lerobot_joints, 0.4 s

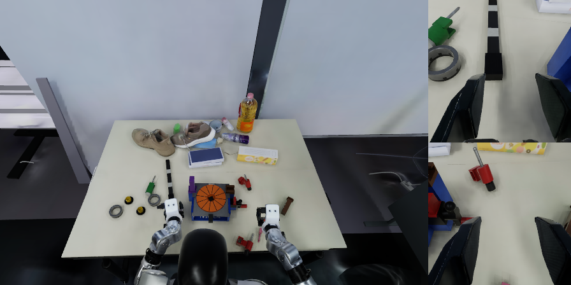R joints -2 -71 -10 -34 90 35 -31, 316 -224 129, 89 9 -45, 10 -100 0, 47. L joints -21 19 -7 -32 -57 53 61, 337 158 74, 88 21 -43, 25 -97 4, 45. Camera -84 -17 987, 66 2 -75, 7 -100 3
{"right_j1.pos": -2.2, "right_j2.pos": -70.7, "right_j3.pos": -10.4, "right_j4.pos": -34.3, "right_j5.pos": 90.1, "right_j6.pos": 35.3, "right_j7.pos": -30.6, "right_grip.pos": 55, "left_j1.pos": -21.3, "left_j2.pos": 19.3, "left_j3.pos": -6.8, "left_j4.pos": -32.4, "left_j5.pos": -56.9, "left_j6.pos": 52.7, "left_j7.pos": 60.8, "left_grip.pos": 53}

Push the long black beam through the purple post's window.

{"right_j1.pos": -2.2, "right_j2.pos": -70.7, "right_j3.pos": -10.4, "right_j4.pos": -34.3, "right_j5.pos": 90.1, "right_j6.pos": 35.3, "right_j7.pos": -30.6, "right_grip.pos": 57, "left_j1.pos": -21.1, "left_j2.pos": 20.3, "left_j3.pos": -6.5, "left_j4.pos": -24.8, "left_j5.pos": -56.2, "left_j6.pos": 51.8, "left_j7.pos": 57.8, "left_grip.pos": 53}
